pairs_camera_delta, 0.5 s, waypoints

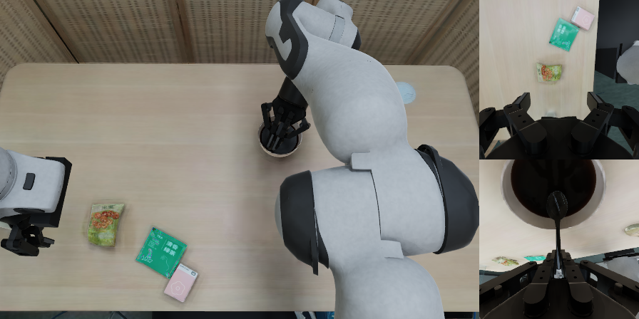R 84 -44 849, -37 86 37, 87 45 -19, 7. L -318 94 593, -3 37 93, -3 93 -37, 85. Camera 888, 0 -36 -93

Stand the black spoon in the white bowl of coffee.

R: position x=-1 y=+6 z=+25 rotation rx=+1.4 ry=-0.4 rz=-0.2 grip=-7
